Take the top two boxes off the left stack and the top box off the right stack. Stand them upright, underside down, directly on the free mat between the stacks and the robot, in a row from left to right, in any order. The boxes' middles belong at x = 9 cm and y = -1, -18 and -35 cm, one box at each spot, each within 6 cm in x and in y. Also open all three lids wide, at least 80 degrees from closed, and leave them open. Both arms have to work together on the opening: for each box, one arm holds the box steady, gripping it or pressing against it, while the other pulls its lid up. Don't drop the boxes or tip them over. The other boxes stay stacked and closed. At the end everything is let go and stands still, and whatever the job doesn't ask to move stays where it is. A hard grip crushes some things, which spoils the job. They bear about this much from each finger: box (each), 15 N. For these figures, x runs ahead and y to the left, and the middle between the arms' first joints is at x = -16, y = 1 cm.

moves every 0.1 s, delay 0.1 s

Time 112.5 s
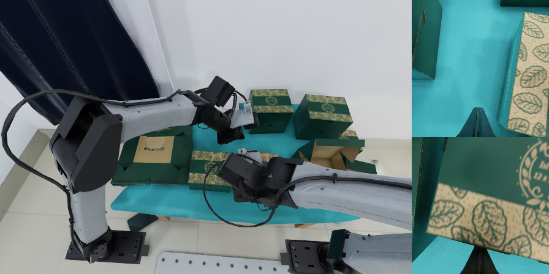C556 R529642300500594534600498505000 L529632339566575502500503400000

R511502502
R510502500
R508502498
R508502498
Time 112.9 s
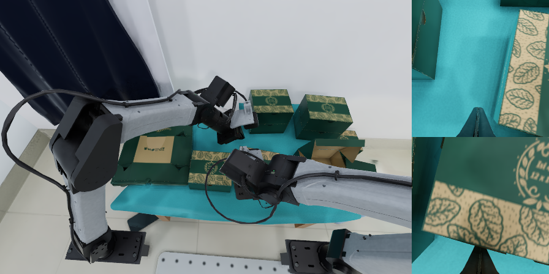C556 R530642301500594534600498505000 L529632339566575502500503400000

R508502498
R508502497
R506501498
R503500498
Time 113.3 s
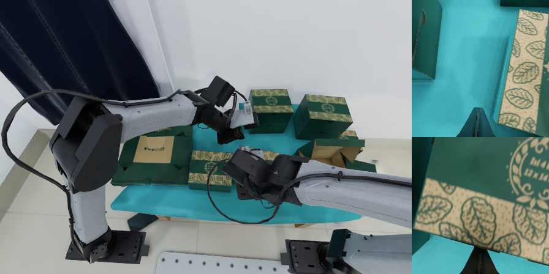C556 R531642301500594533600499505000 L529632339566575502500503400000

hold
hold
hold
hold
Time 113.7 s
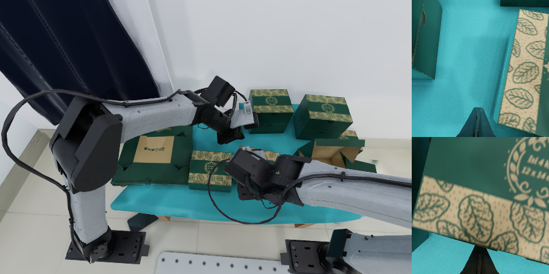C556 R531642300499594533600499505000 L529632339566575502500503400000

R499500499500505500500 L505507503500501504500
R496501499500509500500 L509515505500501508500
R492500500500512500500 L512521508500501510500
R487500502501514500500 L514528507501502510500
R481496507502510501500 L509530500501502508500
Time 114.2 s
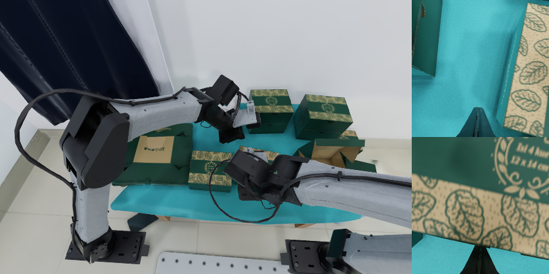C556 R532643299503595531600498498000 L530635341561579502501502400000

R478494512504507502500 L505529495501502505500
R483493515504504502500 L503521493501502503500
R489495516503502501500 L499521490499501503500
R492495517503502501500 L498518490499501503500
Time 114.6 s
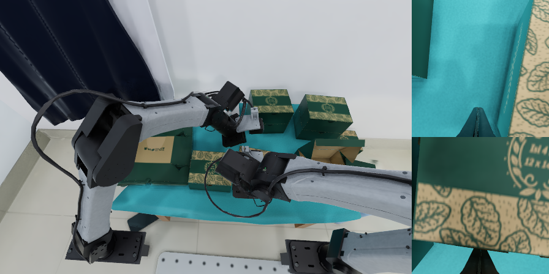C556 R530643300504595530600498492000 L531640340558581503500503400000

R492495519503501501500 L499514491
R496495515503498501500 L502509493499499502500
R500495511503496500500 L506505493499497501500
R504495508503494500500 L509504491498496501500
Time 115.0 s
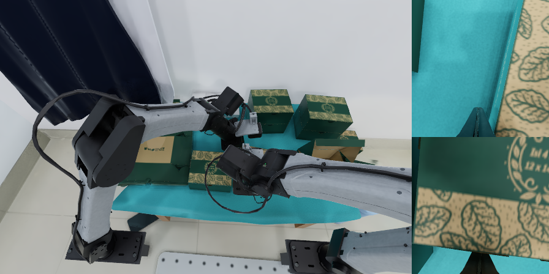C556 R530643302504595530600498492000 L531643339557582504501505400000

R508495506503494501500 L510504488497495500500
R506495505503495501500 L509504487497497500500
R501495505503497500500 L506505488496499500500
R498496506503498500500 L504506488496500501500
